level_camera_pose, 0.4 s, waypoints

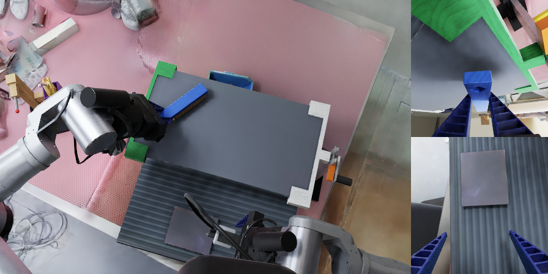R 66 1003 50, -45 89 8, 29 7 96, 103. L -97 887 353, 40 86 32, -61 -1 79, 28. Camera 1105, 0 95 32, 100 0 0
R517751263455589508529507596103 L476722338540586532439499579028

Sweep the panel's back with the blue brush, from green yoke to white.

L490722334540586532440499580000
